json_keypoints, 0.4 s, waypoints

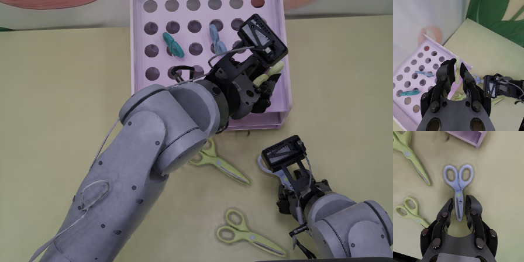R 353 -129 15, 44 21 -87, 43 -90 0, 28. L 498 -69 214, 52 -65 -55, -78 -63 0, 8. Camera 186 46 1037, 26 0 -97, 0 -100 0
{"right": {"points": [300.8, -154.1, 119.9, 342.9, -107.2, 14.9, 363.8, -150.6, 15.0]}, "left": {"points": [435.7, 9.1, 280.6, 487.3, -77.8, 214.4, 509.4, -60.1, 214.4]}}

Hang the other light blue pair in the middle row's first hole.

{"right": {"points": [300.0, -153.4, 119.4, 348.2, -119.3, 14.5, 356.8, -137.3, 14.5]}, "left": {"points": [443.1, -1.1, 251.9, 495.3, -82.0, 179.4, 510.8, -69.4, 179.4]}}
